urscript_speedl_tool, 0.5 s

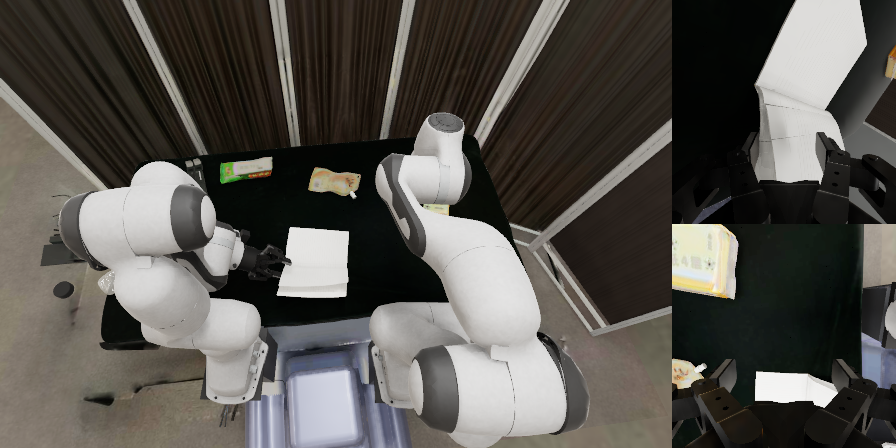R 213 846 502, -2 100 -1, -1 -1 -100, 85. L -162 1084 417, 79 61 -1, 55 -69 47, 51. Camera 1151, 1 88 47, 100 -1 0

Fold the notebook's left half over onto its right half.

speedl(in_tool([0.000, 0.000, 0.000, 0.00, 0.00, 0.00]), a=5) # right
rq_move(0) # right
speedl(in_tool([0.034, 0.033, -0.021, 0.06, 0.06, -0.67]), a=5) # left
rq_move(125) # left
